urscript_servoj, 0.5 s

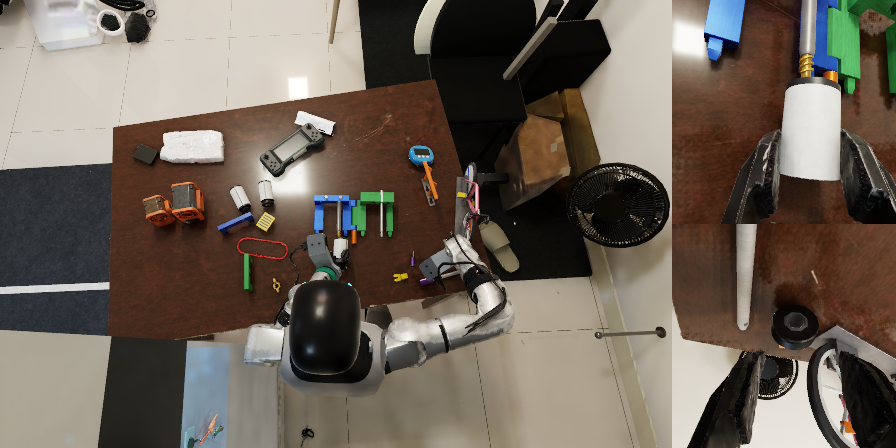R joints -58 -88 73 -2 -22 0 57, 251 -343 58, 16 -33 -93, 90 44 0, 50. L joints -7 2 -24 -32 -56 48 53, 253 -7 43, 71 -31 -63, -3 -91 41, 40. Camera 1 -12 1078, 31 2 -95, 1 -100 -1
servoj([-1.0052, -1.5293, 1.2664, -0.0317, -0.3835, -0.0053, 1.0014]) # right
rq_move(91) # right
servoj([-0.1187, 0.0367, -0.4173, -0.5532, -0.9766, 0.8302, 0.9317]) # left
rq_move(126) # left

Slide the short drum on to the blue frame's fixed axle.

rq_move(94) # right
servoj([-0.1476, 0.0292, -0.3920, -0.5228, -0.9910, 0.8370, 0.9266]) # left
rq_move(255) # left
